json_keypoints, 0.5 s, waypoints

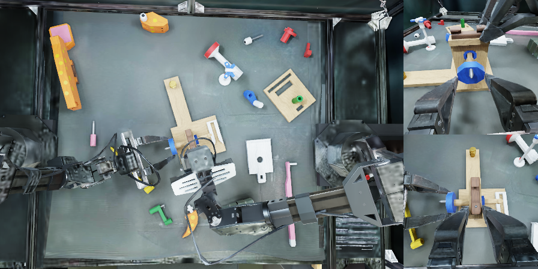R 8 -13 119, 67 24 -70, 32 -95 -2, 20. L 14 56 68, 31 -92 -25, -95 -32 -1, 43. Camera 10 10 846, 5 -6 -100, 1 -100 6
{"right": {"points": [-72.9, -41.0, 203.4, 1.4, 6.2, 119.6, 14.0, -31.5, 118.8]}, "left": {"points": [-23.5, 165.7, 97.3, -16.2, 45.5, 67.5, 43.7, 65.6, 68.1]}}

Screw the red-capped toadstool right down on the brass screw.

{"right": {"points": [-72.9, -41.0, 203.4, -1.1, 13.9, 119.7, 16.5, -39.2, 118.7]}, "left": {"points": [-23.9, 165.2, 97.0, -23.5, 42.7, 67.1, 50.0, 67.3, 67.9]}}
